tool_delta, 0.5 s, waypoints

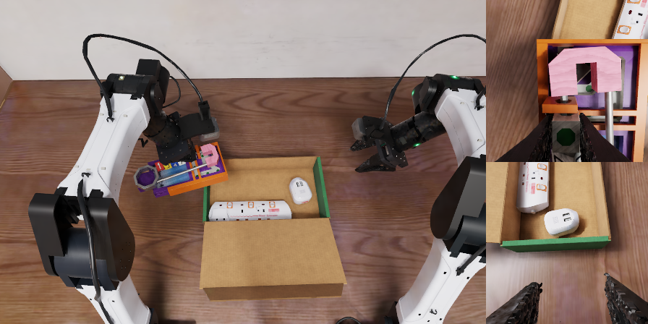R 259 666 388, -64 77 -3, -2 1 100, 50. L -127 645 388, 32 94 10, 30 0 -95, 18. Camera 818, -1 87 50, 100 1 0

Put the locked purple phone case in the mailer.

R500500500500500500501 L631533564491501526482
